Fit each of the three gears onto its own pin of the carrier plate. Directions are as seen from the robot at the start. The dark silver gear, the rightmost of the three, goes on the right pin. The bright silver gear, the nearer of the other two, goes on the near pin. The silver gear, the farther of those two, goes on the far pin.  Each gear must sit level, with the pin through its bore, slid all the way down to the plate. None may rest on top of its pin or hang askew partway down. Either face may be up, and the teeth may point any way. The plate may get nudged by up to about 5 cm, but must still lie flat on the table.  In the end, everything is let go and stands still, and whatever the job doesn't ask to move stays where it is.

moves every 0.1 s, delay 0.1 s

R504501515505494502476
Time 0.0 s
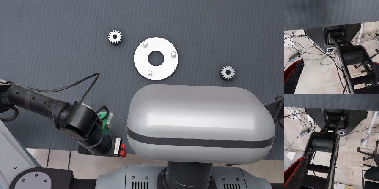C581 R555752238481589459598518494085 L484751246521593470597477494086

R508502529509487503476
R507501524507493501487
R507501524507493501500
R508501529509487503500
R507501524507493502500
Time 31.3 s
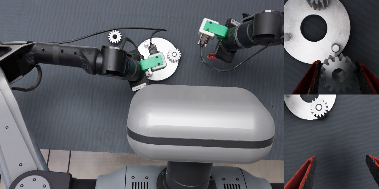C581 R556744322468594513538500593061 L508761307532594511531500405042

L508503501
L508504501
L507504500
L506504499
L505504499
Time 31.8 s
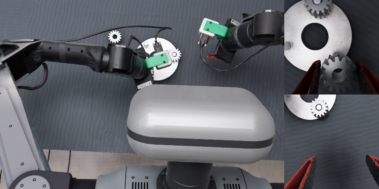C581 R556744322468594513538500593061 L511762308533594511531500405042

L504504499
L504504498
L504505498
L504505498
L503505498
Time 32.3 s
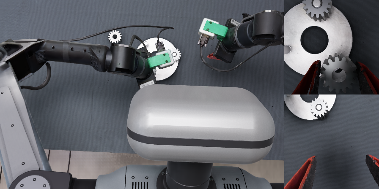C581 R556744322468594513538500593061 L513763309532594511532500405042

L502505497
L501505497
L501504497
L501504497
L501504497
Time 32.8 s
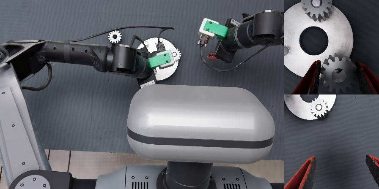C581 R556744322468594513538500593061 L513764309532594511532500405042

L501505497
L501505498
L501505498
L501506498
L501506498
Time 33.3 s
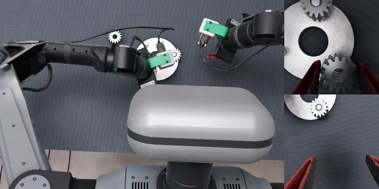C581 R556744322468594513538500593061 L513766309533594511532500405042

L501505498
L501503498
L501502498
L500502498
L500502498
L500501498
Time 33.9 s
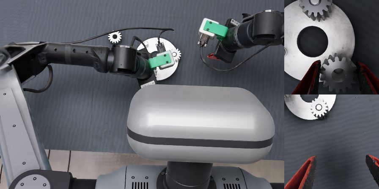C581 R556744322468594513538500593061 L513767309532594511532500405042

hold
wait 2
L500503500
L500506500
L500509500
L500510500
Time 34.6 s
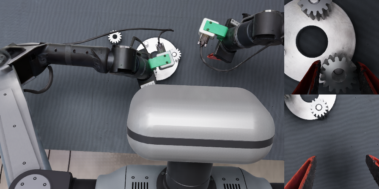C581 R556744322468594513538500593061 L513769309532594511531500405042

L501508499
L501506499
L501503499499501499520
L501501499499501499520
L499500500500500500517
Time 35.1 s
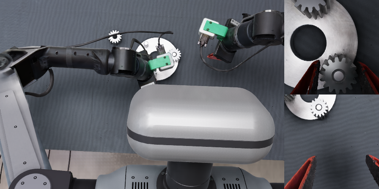C581 R556744322468594513538500593061 L514771309534594510530500405059

L498501500
hold
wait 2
L499494500
L499488501
L500484502
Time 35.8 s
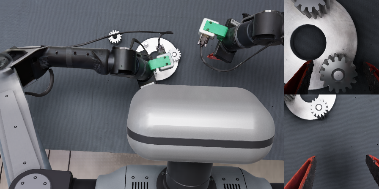C581 R556744322468594513538500593061 L513770309533594510530499405061

L499483503
L499483502
L495486506
L492489509
L489490511
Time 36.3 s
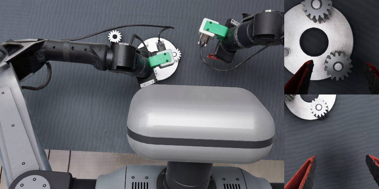C581 R556744322468594513538500593061 L512763310533594510531499405061

L489490511
L489491512
L489491512
L490491511
L488494512
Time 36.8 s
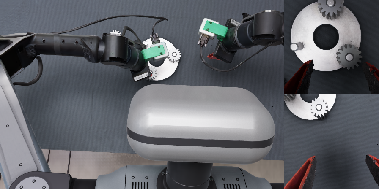C581 R556744322468594513538500593061 L508759314533594510530499405061

L488497513
L486500513
L487500513
L487499512
L487499513
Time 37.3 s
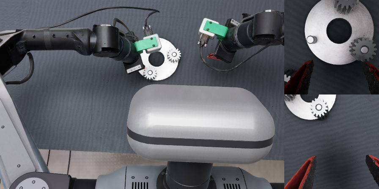C581 R556744322468594513538500593061 L503759319533594510530500405061

L487499513
L486500513
L487500512
L487500512
L487500512
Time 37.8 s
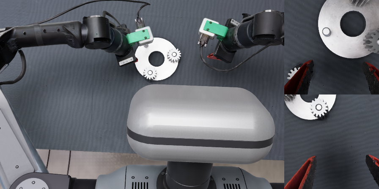C581 R556744322468594513538500593061 L498759324533594510530500405061

L487500513
L487500513
L487500513
L488500512
L489500511
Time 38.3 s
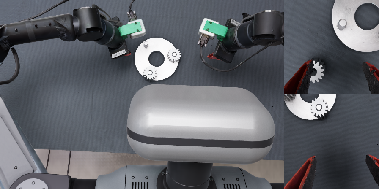C581 R556744322468594513538500593061 L492760330533594510530500405061

L491500508
L493502507
L494504506
L494505506
L494505505
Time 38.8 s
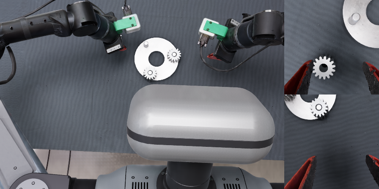C581 R556744322468594513538500593061 L489761334533594511530501405061

L495505504
L496505503
L496505502
L496505501
L496505501
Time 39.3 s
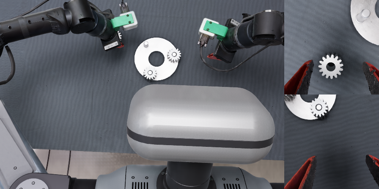C581 R556744322468594513538500593061 L487762336533594512530501405061

L497505501
L497505501
L497505501
L497505501
L497505501
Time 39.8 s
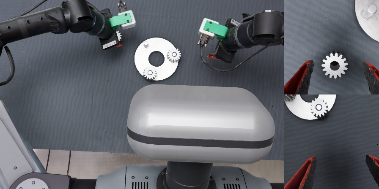C581 R556744322468594513538500593061 L486764337533594512530501405061

L497504501
L497504501
L497505501
L497505501
L498504500
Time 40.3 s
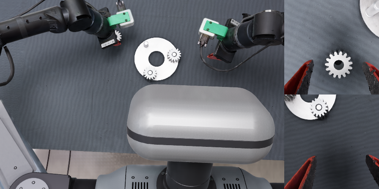C581 R556744322468594513538500593061 L485765338533594512530501405061

L499502499
hold
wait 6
L502506499
L503512499
L504516498
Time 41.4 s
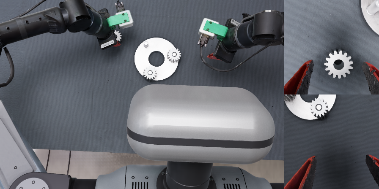C581 R556744322468594513538500593061 L485768337533594511531500405061

L504511498
L503510499
L502511501
L502510501500500500492
L502506500500500500492
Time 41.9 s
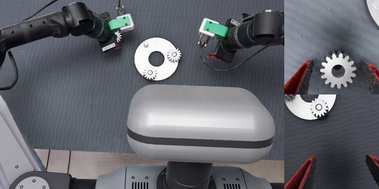C581 R556744322468594513538500593061 L485773337533594511531500405058

L501502501500500500460
L501500501500500500460
L501500501500500501460
L501500501501500501460
L501500501501500500460
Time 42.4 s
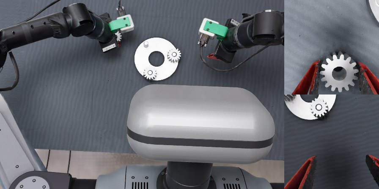C581 R556744322468594513538500593061 L485773337533594511531500405042

L501494500
L501488500
L501484501
L500480504
L499482505
